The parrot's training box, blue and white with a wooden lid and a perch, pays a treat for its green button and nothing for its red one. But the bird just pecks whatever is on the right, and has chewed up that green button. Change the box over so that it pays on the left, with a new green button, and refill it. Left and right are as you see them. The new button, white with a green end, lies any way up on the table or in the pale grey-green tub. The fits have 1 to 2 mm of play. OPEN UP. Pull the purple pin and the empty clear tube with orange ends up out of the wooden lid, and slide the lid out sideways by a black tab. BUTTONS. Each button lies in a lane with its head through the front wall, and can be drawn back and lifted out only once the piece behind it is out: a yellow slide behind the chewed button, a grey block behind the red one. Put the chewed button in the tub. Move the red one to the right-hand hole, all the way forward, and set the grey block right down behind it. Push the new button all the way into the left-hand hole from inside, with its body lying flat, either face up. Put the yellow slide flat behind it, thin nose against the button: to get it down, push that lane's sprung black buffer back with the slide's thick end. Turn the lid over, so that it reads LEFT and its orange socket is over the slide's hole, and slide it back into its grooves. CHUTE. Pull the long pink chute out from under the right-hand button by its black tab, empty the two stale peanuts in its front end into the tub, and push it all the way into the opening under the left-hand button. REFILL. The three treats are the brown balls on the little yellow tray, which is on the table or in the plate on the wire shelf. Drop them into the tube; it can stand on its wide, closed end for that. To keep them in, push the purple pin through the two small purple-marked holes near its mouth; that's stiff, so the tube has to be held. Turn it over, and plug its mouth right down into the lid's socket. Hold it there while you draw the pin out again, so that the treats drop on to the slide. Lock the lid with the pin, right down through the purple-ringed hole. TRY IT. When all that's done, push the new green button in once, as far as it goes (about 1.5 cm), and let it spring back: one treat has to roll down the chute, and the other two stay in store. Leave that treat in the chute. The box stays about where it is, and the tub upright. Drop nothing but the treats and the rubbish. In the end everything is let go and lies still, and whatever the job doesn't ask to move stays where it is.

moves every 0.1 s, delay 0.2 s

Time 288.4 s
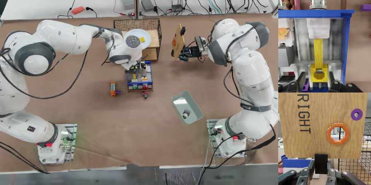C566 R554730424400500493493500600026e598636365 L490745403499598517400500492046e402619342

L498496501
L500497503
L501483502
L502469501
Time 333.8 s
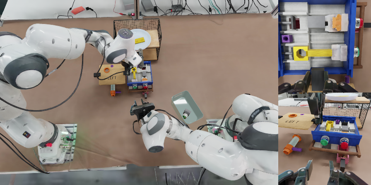C566 R498741343481550585597500523035e589627255 L480738390497600500508500400026e404609328

L515514511503501499490
L513517511
L511517511
L510516511
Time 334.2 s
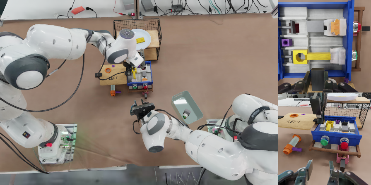C566 R498741343481550585597500523035e589627255 L482737390497600501508501400026e404609328

L510513511
L509512512
L510509512
L510508511
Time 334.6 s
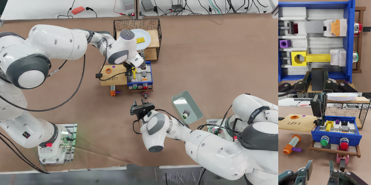C566 R498741343481550585597500522035e589627255 L483739390498600500507500400026e405610328

L514507511
L517506511503500499490
L517506511
L520506511
L522506511
L523506511
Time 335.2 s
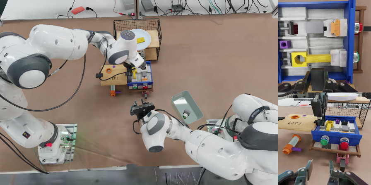C566 R498741343481550585597499523035e589627255 L483739390497600501507501400026e405610329

L524506511502499498490
L525506512502499498490
L524506512502499498490
L521505511503499498490
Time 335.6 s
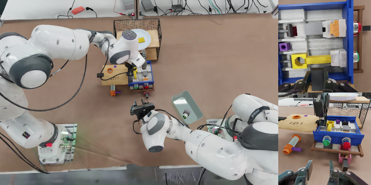C566 R498741343481550585597499523035e589627255 L485739390497600500506501400026e406611329

L519505510503499498490
L517505510503499499490
L514506508
L509507507
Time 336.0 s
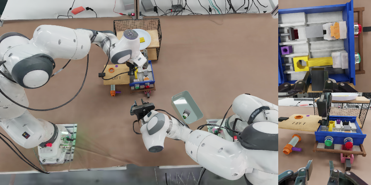C566 R498741343481550585597499523035e589627255 L488739391498600501507501400026e407612330

L507508506
L507508506
L506507506
L506507506
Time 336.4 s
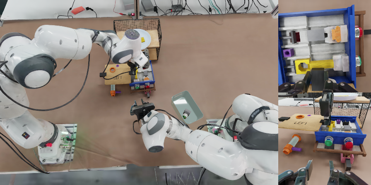C566 R498741343481550585597499523035e589627255 L489739392498600502507502400026e408613330

L506507506
L506507506
L506507506
L506507506
L506507506
L506507506
L503506506
L499504505
L495503505
L492501504
L486501503501499500490
L482501502501498500490
L479501502501497501490
L478500502501497501490
L475500501501496501490
L475499498500497501490
L474497497500497502490
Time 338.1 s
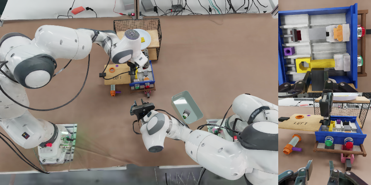C566 R498741343481550585597500523035e589627255 L488739392497600502509502400026e408613330

L474495497500497502490
L475493496501497502490
L477492495
L478492494
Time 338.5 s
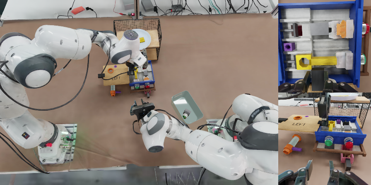C566 R498741343481550585597500523035e589627255 L486741393497600502512502401026e408613330

L478492494
L478492494
L478492494
L478492494
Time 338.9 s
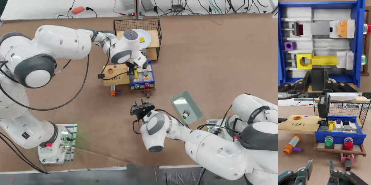C566 R498741343481550585597500523035e589627255 L486741393496600502513502401026e408613330

L481492494
L486494494
L491497494
L496500496
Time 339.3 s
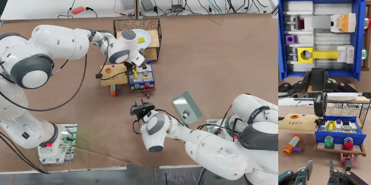C566 R498741343481550585597500523035e589627255 L482739393495600502514503401026e406611329

L499503499
L502504501
L503503502
L504503502
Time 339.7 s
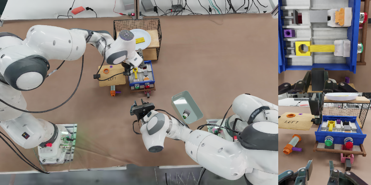C566 R498741343481550585597500523035e589627255 L480738391495600503514504401026e404609327

L504503502
L504503502
L503503502
L504503502
L504503502
L504502501
L504501501
L503500502
L502499502
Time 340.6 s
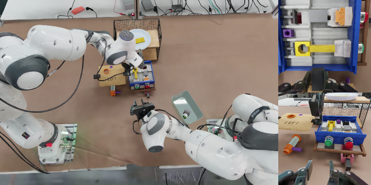C566 R498741343481550585597500523035e589627255 L480739391495600503514503401026e405609327

hold
hold
hold
L498500498
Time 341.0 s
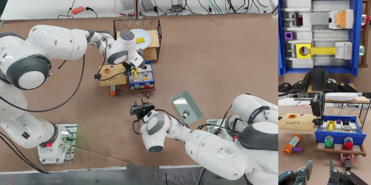C566 R498741343481550585597500523035e589627255 L481739392495600503514503401026e405610328

L498500498
L498500498
L498500499
L498500499
L498500499
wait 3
L502500500
L504501501
L507501501500500499490
L509502502
L512502502
L513503503500500498490
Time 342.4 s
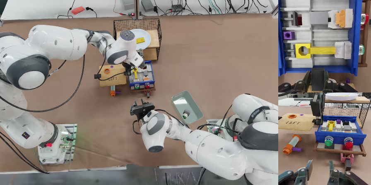C566 R498741343481550585597500523035e589627255 L481739391495600503513503401026e405610328

L511503503
L509503502
L507502502
L507501501
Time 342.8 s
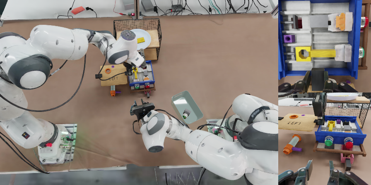C566 R498741343481550585597500523035e589627255 L482739392496600502513503401026e406610328

L506501501
L505501501
L504501500
L502501499
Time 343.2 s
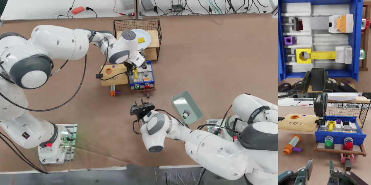C566 R498741343481550585597500523035e589627255 L483739392496600503513503401026e406611329

hold
hold
hold
hold
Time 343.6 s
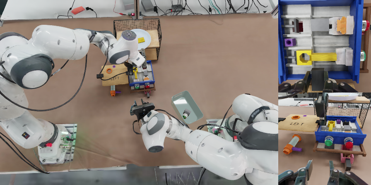C566 R498741343481550585597500523035e589627255 L484740392497600503513503401026e407611329

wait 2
L501500500
L503500500
L505500500
L507500501
L508501501
L509501502
L506502501
L504501501
L502502501
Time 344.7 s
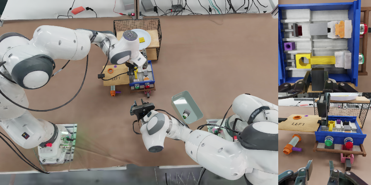C566 R498741343481550585597500523035e589627255 L486740392497600503512503401026e407612329

L502503501
L502504501
L502504501
L502503501
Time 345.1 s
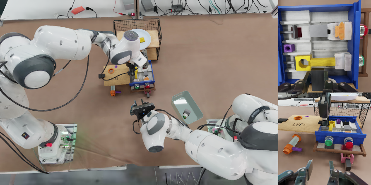C566 R498741343481550585597500523035e589627255 L487740392497600503512503401026e408612330

L501503502
L501503501
L501503501
L501503501
L501503501
L501503501
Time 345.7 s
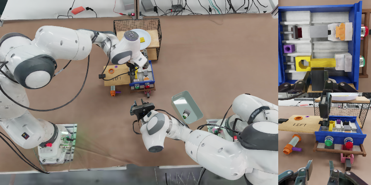C566 R498741343481550585597500523035e589627255 L487740392497600503512503401026e408613330

L500503500
L500502500
L500502500
hold
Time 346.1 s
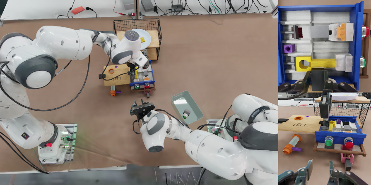C566 R498741343481550585597500523035e589627255 L487741393497600503514503401026e409613330

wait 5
L501501500500500499490
hold
L504501500
L507500500
L509500501
L512500501
L514500501500501498490
L516500501
L519500501
L521500502
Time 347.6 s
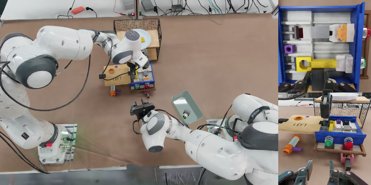C566 R498741343481550585597500523035e589627255 L488741393496600503514503401026e409613330

L521500502
L520499501501501497490
L518499501501501497490
L516499500
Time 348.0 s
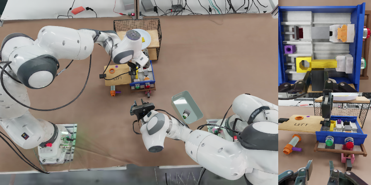C566 R498741343481550585597500523035e589627255 L489741393496600502514503401026e410614331

L516499500
L516499500
L516499500
L516499500
L516499500
L516499500
L516499500
L516499500
L516499500
L512499500501501497490
L508499499501501497490
L505499499501501497490
L501499499501501497490
L497499498501501497490
L493499498501502497490
L493499498501502497490
L494499498501502497490
L494498498501502497490
L494496498501502497490
L494495498501502497490
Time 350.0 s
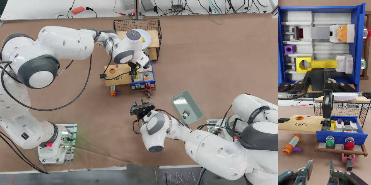C566 R498741343481550585597500523035e589627255 L489741393496600503514503401026e410614331

L494494498501502497490
L493494498500502497490
L493494498500502497490
L495494498501502497490
L497494498501502497490
L499494499501502497490
L501494499501502497490
L501494499501502497490
L501494499501502497490
L501494499501502497490
L501494499501502497490
L501496499501502497490
L501497499501502497490
L501499499501502497490
L501501499501502497490
L501501499501502497490
L501501499501502497490
L501501499501502497490
L501501499501502497490
L501501499501502497490
L501501499501502497490
L501501499501502497490
L501501499501502497490
L501501499501502497490
L501501499501502497490
L501501499501502497490
L501501499501502497490
L501501499501502497490
L501501499501502497490
L501501499501502497490
L499500499501502497490
L497500499501502497490
L495500498501502497490
L493499498501502497490
L491499498501502497490
L489498498501502497490
L489498498501502497490
L489498497501502497490
L490497498501502497490
L490496498501502498490
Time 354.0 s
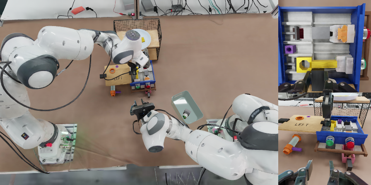C566 R498741343481550585597499523035e589627255 L489741393497600503514503401026e409614330

L490495498501502498490
L490494498501502498490
L490494498501502498490
L490494498501502498490
L490494498501502498490
L490494498501502498490
L490494498501502498490
L490494498500502498490
L490494498500502498490
L490494498500502498490
L490494498501502498490
L490494498501502498490
L490494498501502498490
L490494498501502498490
L490494498500502498490
L490494498500502498490
L490494498500502498490
L490494498501502498490
L490494498501502498490
L489494497501502498490
L487494497501502498490
L486495497501502498490
L485495497501502498490
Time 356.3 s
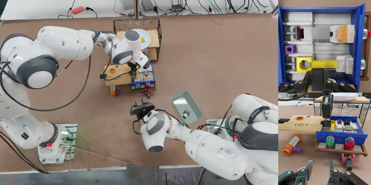C566 R498741343481550585597500523035e589627255 L489741393498600503515504401026e409613330

L483495497
L482495497
L482495497
L482495497
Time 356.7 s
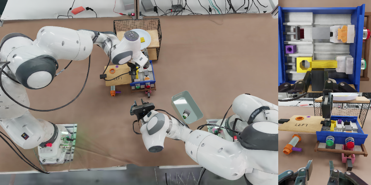C566 R498741343481550585597500523035e589627255 L489741393499600504515504401026e409613330

L482495497
L482495497
L482495497
L482495497
L482495497
L482495497
L482495497
L482495497
L482495497
L482495497
L482495497
L482495497
L482495497
L482495497
L482495497
L482495497
L482495497
L482494497
L481493497
L480492497
L480491496
L479490496
L479489496501502499490
L479489496
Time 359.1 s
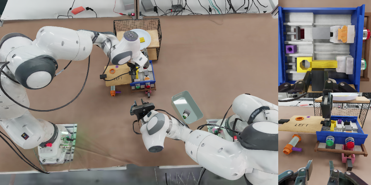C566 R498741343481550585597500523035e589627255 L489741393500600504515504401026e409613330

L479489496
L479489496501503500490
L479490496501503501490
L480490496501503501490
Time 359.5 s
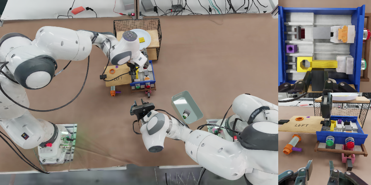C566 R498741343481550585597500523035e589627255 L489741393501600505516504401026e408612329

L484490496
L491490496
L498491496
L503495496
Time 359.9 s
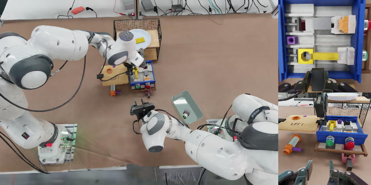C566 R498741343481550585597500523035e589627255 L483740393500600505514505401026e406610328

L505499497
L506502497
L505503498
L504503500
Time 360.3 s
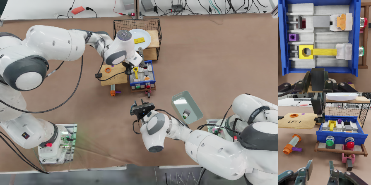C566 R498741343481550585597500523035e589627255 L482737392501600506513506401026e404608326

L503503501
L502503502
L502503503
L502503503
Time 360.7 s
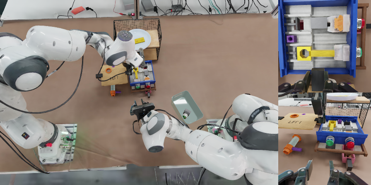C566 R498741343481550585597500523035e589627255 L483737392501600506513505401026e404609326

L502503503
L502502503
L502501503
L502500503
L502499503
L501499502
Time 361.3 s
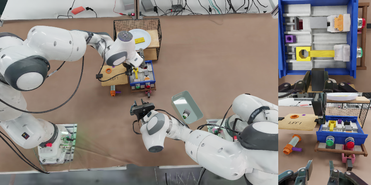C566 R498741343481550585597500523035e589627255 L483738392501600505513505401026e405609326

hold
hold
hold
hold
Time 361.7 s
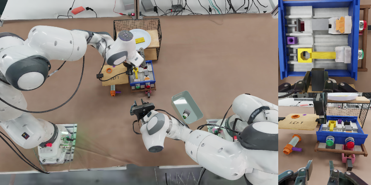C566 R498741343481550585597500523035e589627255 L484738392501600505513505401026e405609327

hold
hold
hold
L502500500500500502490
L506500501499500504490
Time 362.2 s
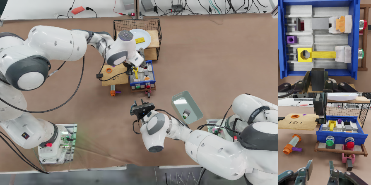C566 R498741343481550585597500523035e589627255 L484738392500600505513505401026e405609327

L510501501499500505490
L513502501499501506490
L514503502500501506490
L514504502500500506490
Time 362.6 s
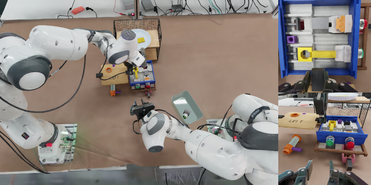C566 R498741343481550585597500523035e589627255 L484737392496600505513505401026e406610327

L511504503500500504490
L510503503499500504490
L509503504499500505490
L508502504500500504490
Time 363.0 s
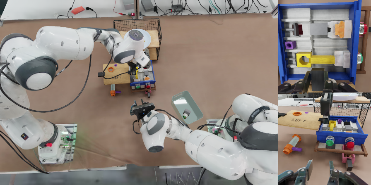C566 R498741343481550585597500523035e589627255 L488738392491599504513505401026e410613329

L507502503
L505502501
L502502501
hold
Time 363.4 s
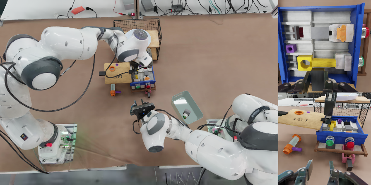C566 R498741343481550585597500523035e589627255 L489738393487599504513505401026e412615330

hold
hold
hold
hold
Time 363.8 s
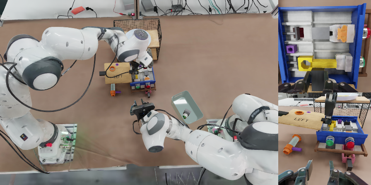C566 R498741343481550585597500523035e589627255 L489738393487599504513506401026e413616330

hold
hold
hold
hold
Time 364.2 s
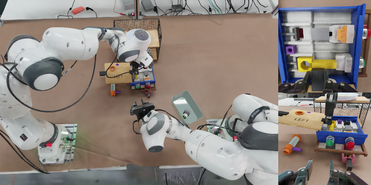C566 R498741343481550585597500523035e589627255 L490739393487599504513506401026e413616330

L500501499
L500503499
L500505499
L500506499
L501506500
L501506500
L502506501
L502507501
